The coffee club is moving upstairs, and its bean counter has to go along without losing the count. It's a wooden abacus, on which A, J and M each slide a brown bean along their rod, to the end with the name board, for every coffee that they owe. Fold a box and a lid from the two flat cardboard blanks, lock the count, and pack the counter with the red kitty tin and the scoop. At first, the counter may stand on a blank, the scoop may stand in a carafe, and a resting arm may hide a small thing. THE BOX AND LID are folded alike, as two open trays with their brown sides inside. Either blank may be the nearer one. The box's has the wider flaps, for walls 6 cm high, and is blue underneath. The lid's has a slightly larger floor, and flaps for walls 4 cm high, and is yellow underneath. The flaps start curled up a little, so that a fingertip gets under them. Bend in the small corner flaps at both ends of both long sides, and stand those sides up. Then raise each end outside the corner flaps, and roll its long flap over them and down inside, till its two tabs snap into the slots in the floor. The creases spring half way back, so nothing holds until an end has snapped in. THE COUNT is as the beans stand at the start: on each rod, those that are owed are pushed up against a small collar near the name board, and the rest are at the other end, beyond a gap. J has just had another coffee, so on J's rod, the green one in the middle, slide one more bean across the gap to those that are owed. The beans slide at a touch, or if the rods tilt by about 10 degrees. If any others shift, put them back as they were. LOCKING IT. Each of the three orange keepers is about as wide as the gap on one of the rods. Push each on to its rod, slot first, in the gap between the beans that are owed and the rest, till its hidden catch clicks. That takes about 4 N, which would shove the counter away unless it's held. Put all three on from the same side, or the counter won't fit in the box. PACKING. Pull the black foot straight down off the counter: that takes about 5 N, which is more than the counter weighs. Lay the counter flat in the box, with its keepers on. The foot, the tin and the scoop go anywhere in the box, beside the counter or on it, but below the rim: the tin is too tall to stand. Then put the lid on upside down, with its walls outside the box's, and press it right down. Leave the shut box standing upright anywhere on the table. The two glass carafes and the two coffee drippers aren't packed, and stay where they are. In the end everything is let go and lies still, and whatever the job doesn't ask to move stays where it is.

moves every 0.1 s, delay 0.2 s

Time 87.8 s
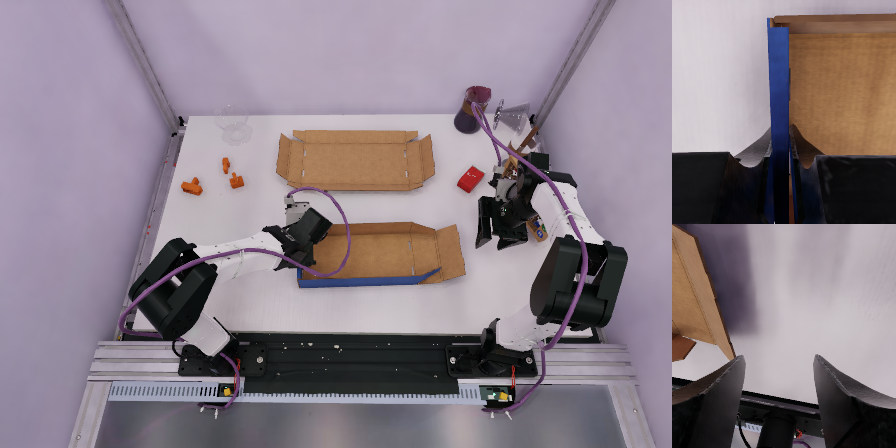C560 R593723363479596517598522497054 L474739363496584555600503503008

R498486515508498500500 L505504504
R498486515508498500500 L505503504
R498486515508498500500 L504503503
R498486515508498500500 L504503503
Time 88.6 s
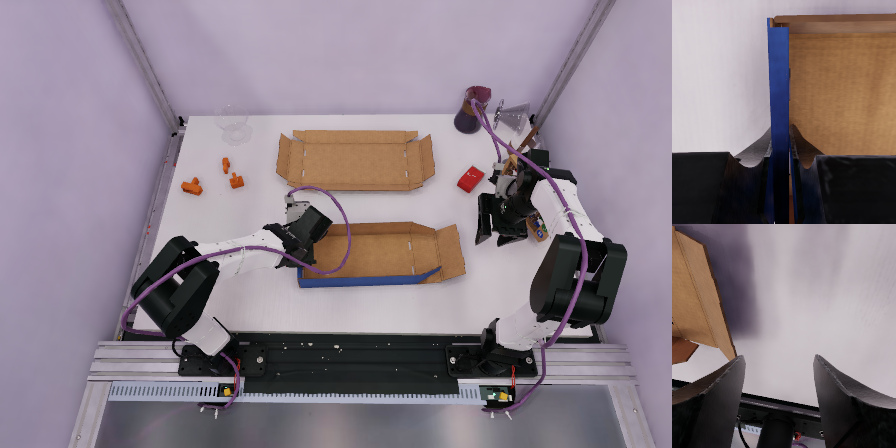C560 R593721366479596520598521498054 L474739363496585553600503503008

R498495503503499500500 L503502503
R498495503 L502502502
R499495503 L501502501
R499495503 L501502500
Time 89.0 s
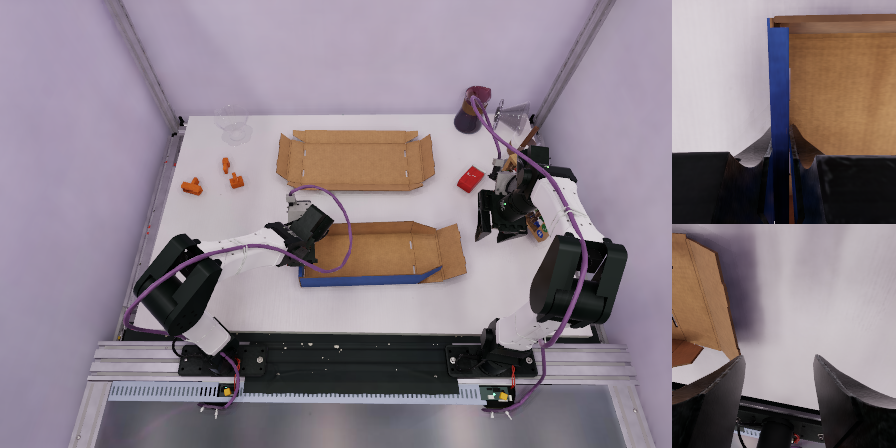C560 R593720367479596521598521499054 L475739364496585553600503503008

R500495502
R500495502
R499496503
R499496503
R499495502
R499496502
R500496502
R500496502
R500496502
R499495502
R499495502
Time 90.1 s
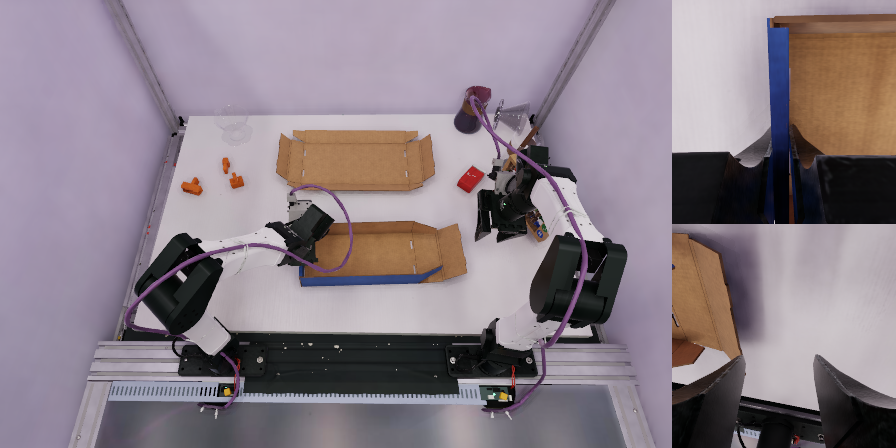C560 R592720367480596521598521500054 L475739364496585553600503503008

R499496502
R499496502 L499501499
R499496502 L499501499
R499496502 L499501499
R499496501
R499496501 L499501499
R500507501502500501500 L499501499
R500518501501500502500
R499529501501500503500
R499537497499500504500 L499501499
R499540497499499504500
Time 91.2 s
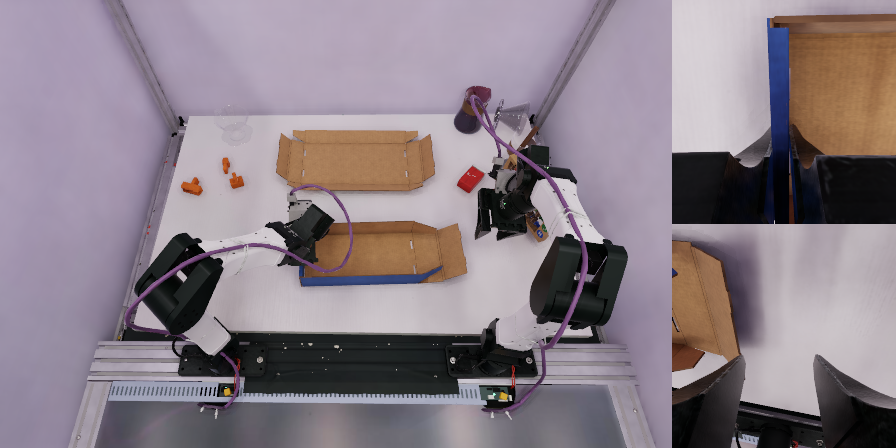C560 R592722368480595524598521500054 L475739364496585553600503503008

R499542499499499504500
R498540499499499504500
R496537499499500504500
R489526498499500505500 L499501499
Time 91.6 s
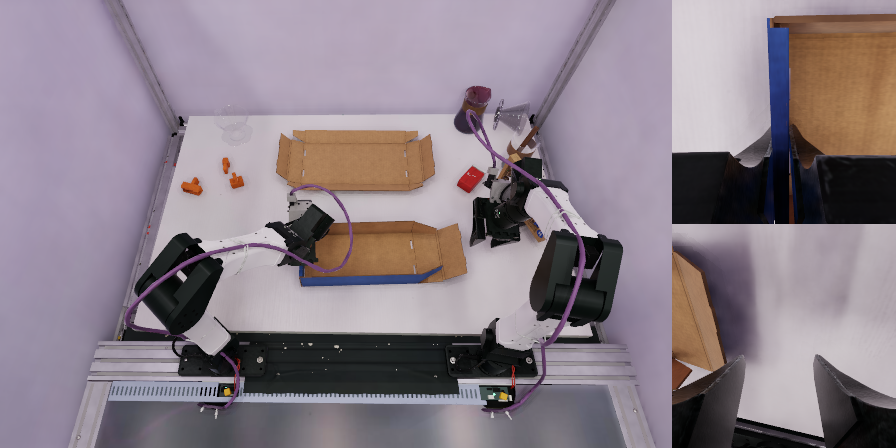C560 R592732367477594523597523501054 L475739364496585553600503502008

R483517498499500506500 L499501499
R478508496498500513500
R474504494497500520500
R472502492495500525507
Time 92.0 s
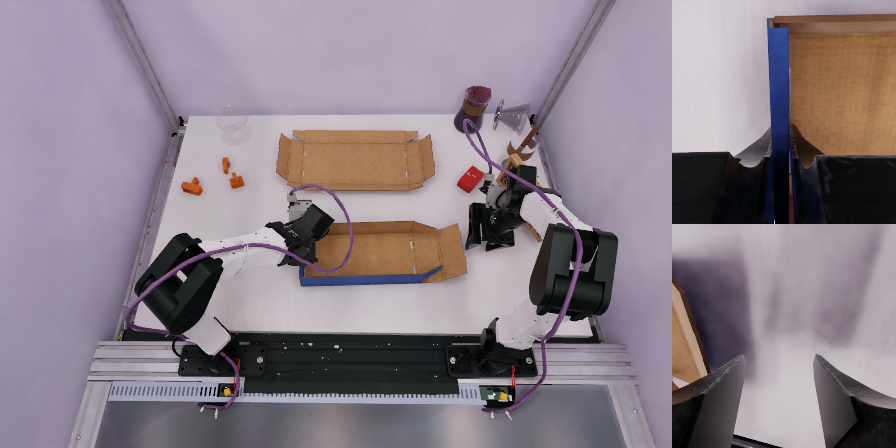C560 R590735369475593525597526502054 L475739364496585553600503502008

R471501491494501527506
R470500490494501527509
R470498491495500525505
R473497491495500523500
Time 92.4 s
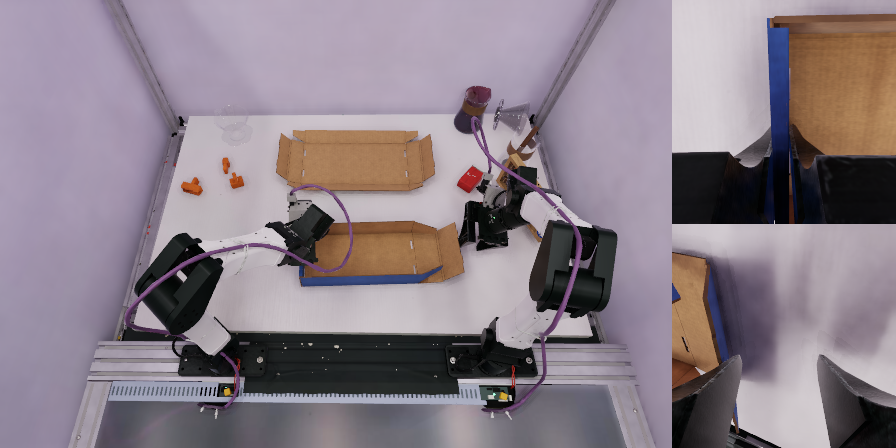C560 R583735369457587525590544502061 L475739364496585553600503502008

R480500490494500517500
R483501490494501515505
R484501490494501514505
R484500490494501515500
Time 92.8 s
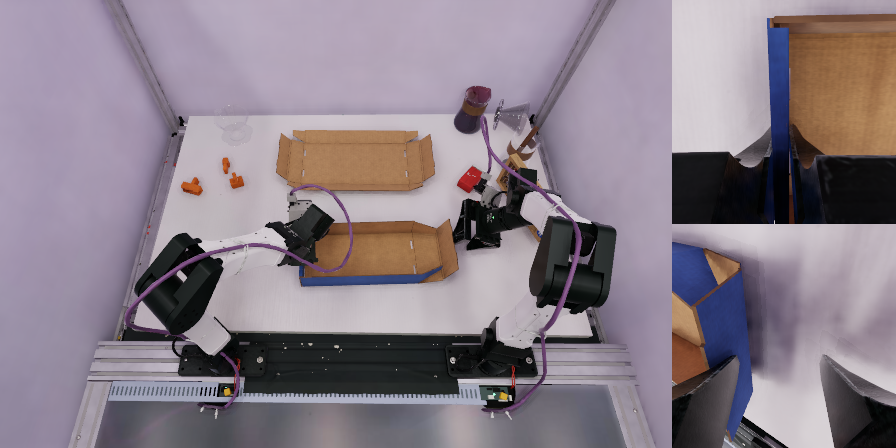C560 R578734369445580525583556504065 L475739364496585553600503502008

R483501489494501516500
R484502489493501516500 L499501499
R486503489493501513500
R489504489494501511500
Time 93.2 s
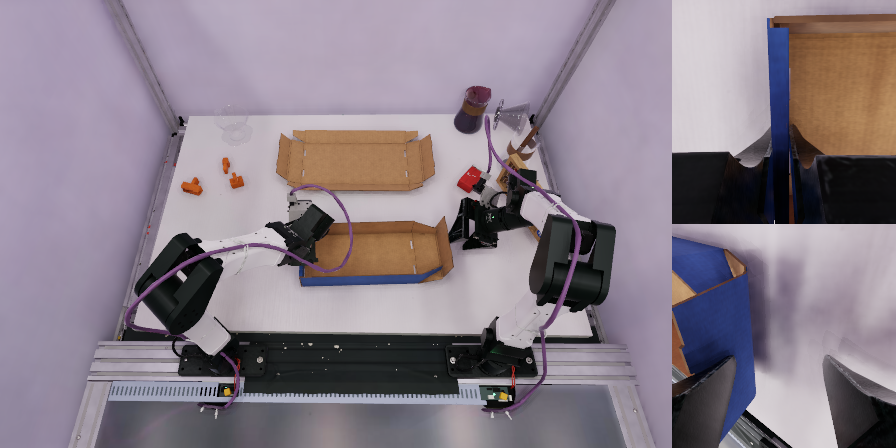C560 R575732369438575525578563504069 L475739364496585553600503502008

R491504489494501508500
R492504490494502508500
R493504490494502507500
R493504490494502507500
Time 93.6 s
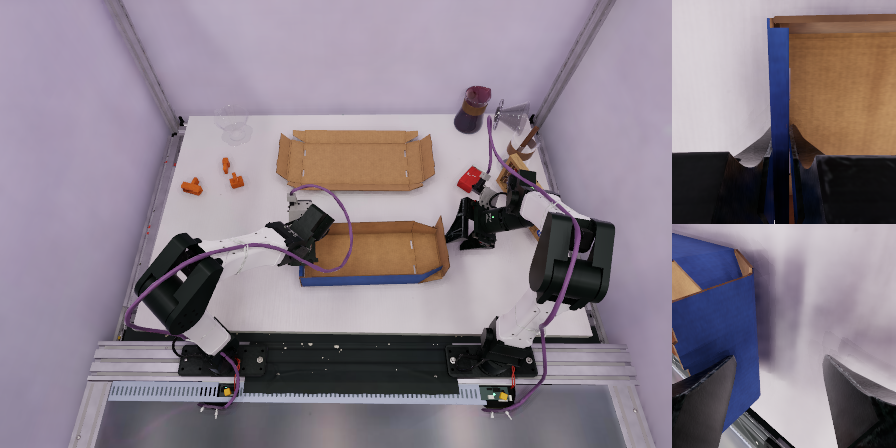C560 R574732369436573524576565503069 L475739364496585553600503502008

R493504490494501507500
R493504490495501507500
R493504490495501507500
R493505490495501507500
R493504490495501507500
R493504490495501507500
R493504490495501507500 L499501499
R493505489495501507500
R493505490495501507500
R494504490495501506500
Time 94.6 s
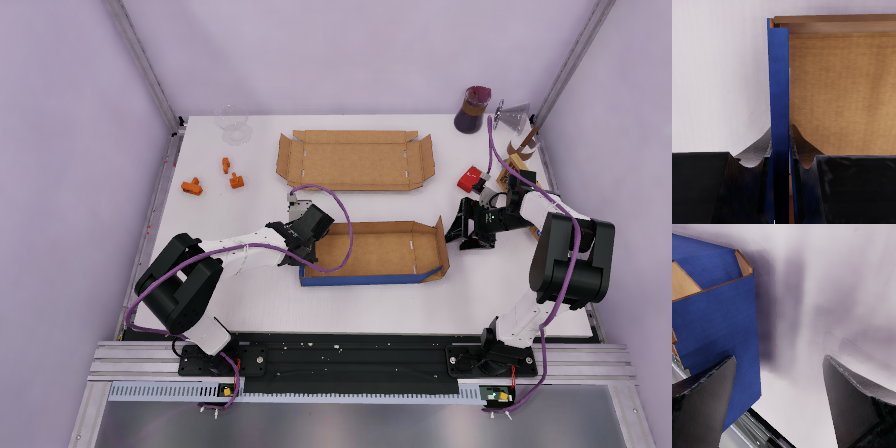C560 R573732369435572524575566503069 L475739364496585553600503502008

R495504492495501505500 L499501499
R496504492495501504500
R496504493495501504500
R496504493495501504500
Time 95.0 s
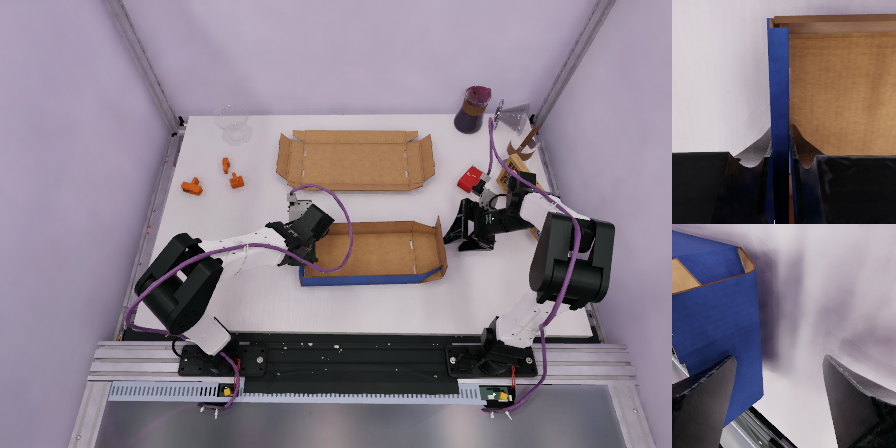C560 R573733368434572524574567502069 L475739364496585553600503502008

R496504492495501504500
R496504493496501504500
R496503493496501504500
R496504493496501504500
R496504492496500504500
R488503492495500508500
R480502492495500512500
R473502492495500516500
R467501492495500519500
R462498490495500518500 L501501498
R461496490495499515500 L501501498
R465494491496499510495 L501501498
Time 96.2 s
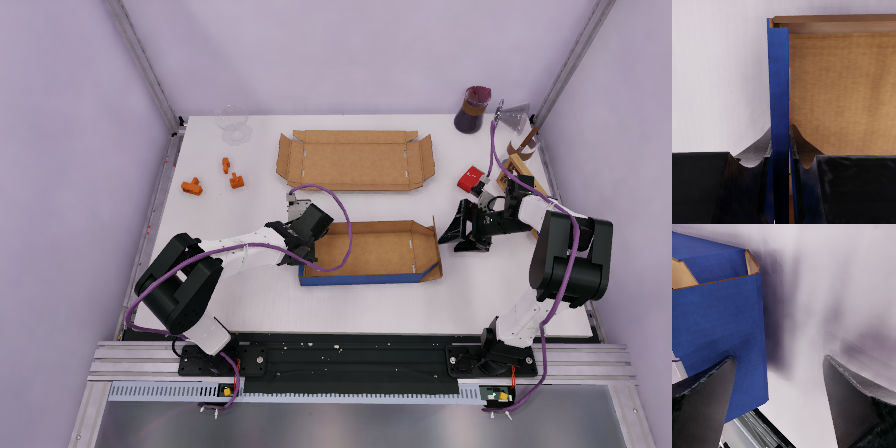C560 R569733369429566525568573501069 L474739364496585553600503503008

R470492492497500505495 L501501498
R472492493498501498491 L501501498
R474493494498501492495 L501501498
R477496496499502486492 L501501498
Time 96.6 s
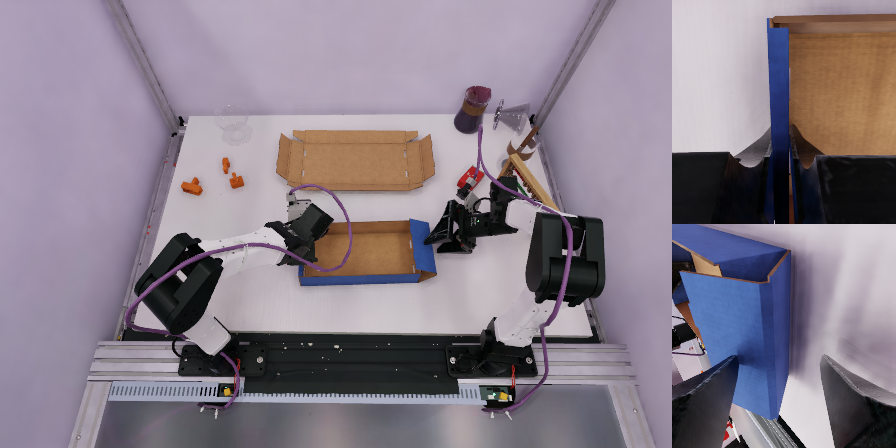C560 R558731367423560521561579500063 L474739364496585553600503503008

R481499498499503482495 L501501498
R485503500500504479495 L501501498
R487504502500505478500 L501501498
R490504503500505478500 L501501498
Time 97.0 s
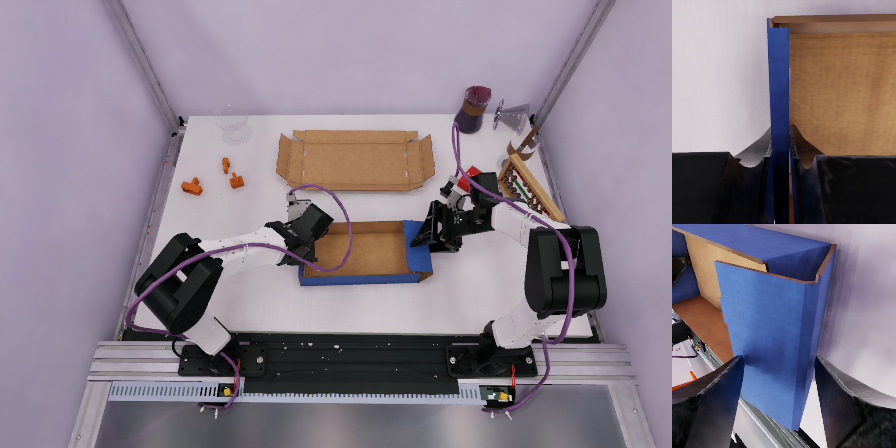C560 R550730365431570520571570502055 L474739364496585553600503503008

R492504504501505477500 L501501498
R497506504501505475495 L501501498
R501508503502504473495 L501501498
R503510503502504473492 L501501498
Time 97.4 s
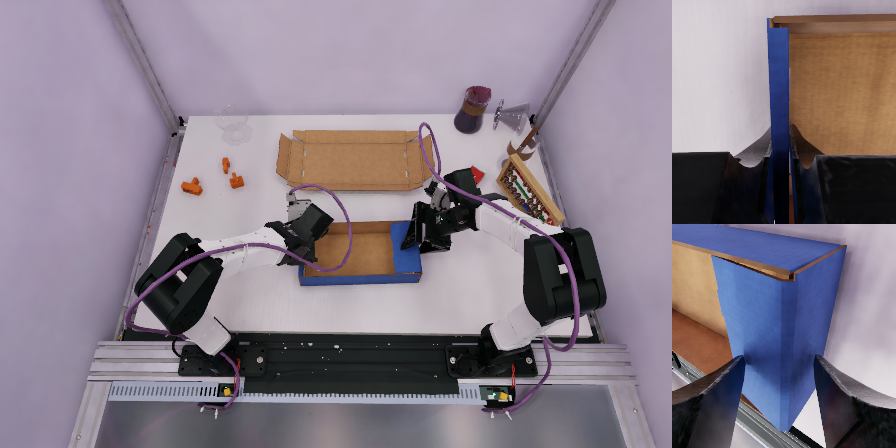C560 R546731365448583520585553502053 L474739364496585553600503503008

R503512503502504473495 L501501498
R504516504501504472491 L501501498
R504519504501504472494 L501501498
R505521504501504472490 L501501498
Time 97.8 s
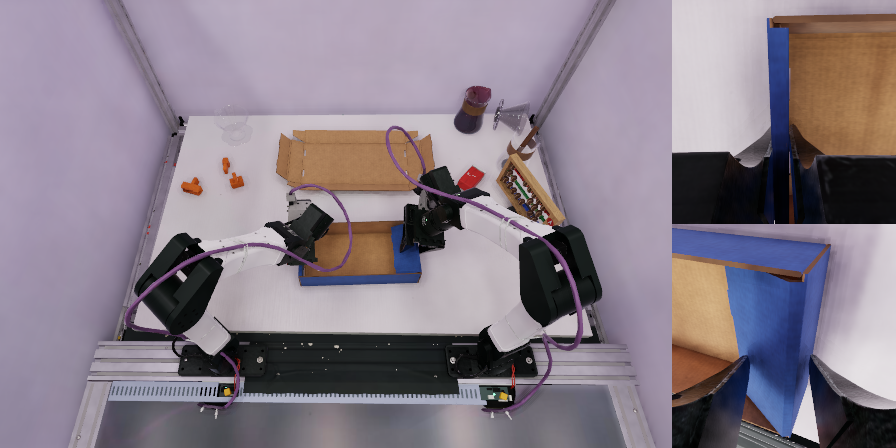C560 R546732365471593522595529503045 L474739364496585553600503503008

R505520503501504474493 L501501498
R505516503502504480495 L501501498
R504510503502503488500 L501501498
R505506504502503495500 L501501498
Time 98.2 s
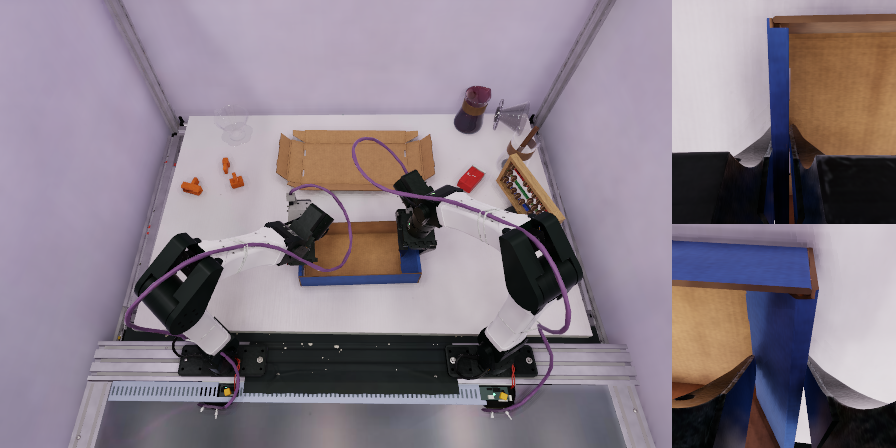C560 R548737365495597522600505504036 L474739364496585553600503503008

R505503504501503498494 L501501498
R505503503501502499494 L501501498
R506503503501502499485 L501501498
R507503503501502500489 L501501498
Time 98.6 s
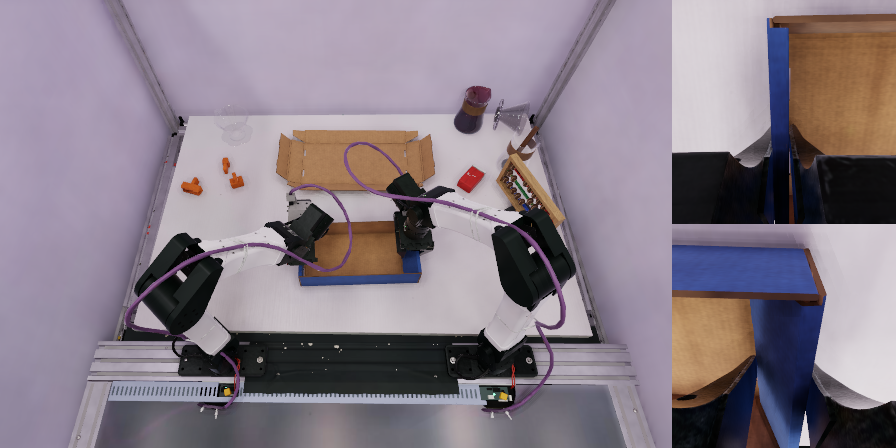C560 R548738365497597522600502503033 L474739364496585553600503503008

R507503504502501500482 L501501498
R505503503502500500488 L501501498
R506503503502500500481 L501501498
R505503503502499500486 L501501498
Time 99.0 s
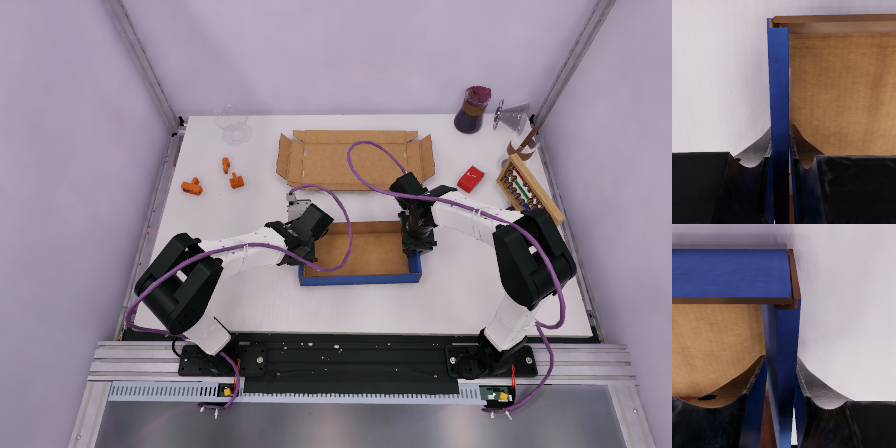C560 R550738365499598521600501500014 L474739364496585553600503503008

R503503503502499501491 L501501498
R502502503502499501492 L501501498
R502502503502499500492 L501501498
R501502502502499500492 L501501498
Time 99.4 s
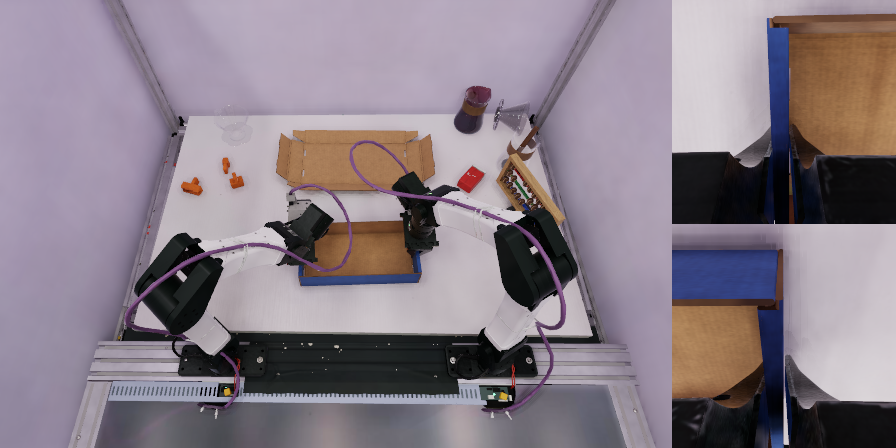C560 R551738365499598521600501500009 L474739364496585553600503503008

R501502503
R502502503
R502503503
R502503503
R502503503
R502502503
R502502503
R501502502502499500522
R502502503502499500522
R502502503502499500520
R504501501
R505501500
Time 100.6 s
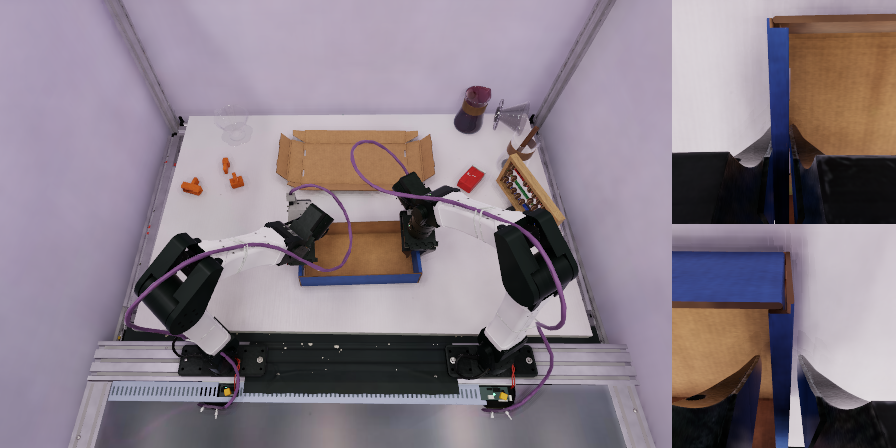C560 R550738366496597522600504501029 L474739364496585553600503503008

R506502499
R507502499501500497500
R507486498501500497500
R507471498500500497500
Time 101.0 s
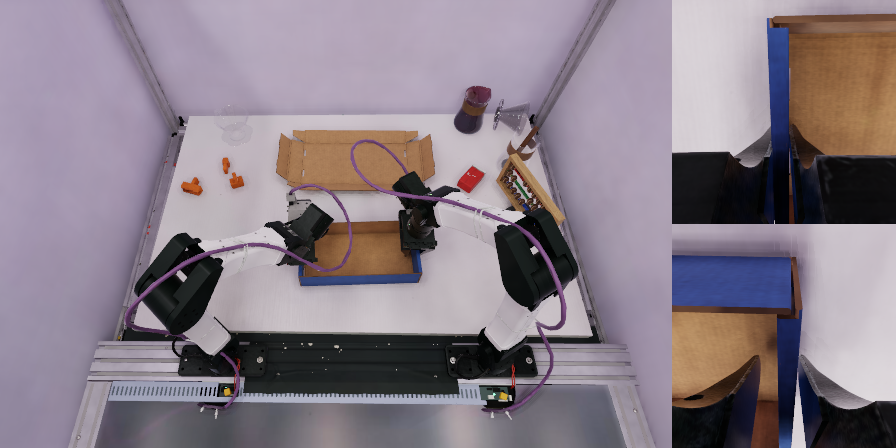C560 R549738366495597523600505501029 L474739364496585553600503503008

R507461499500500497500
R506450501501500497500
R507447499501500497500
R510453494499500496500
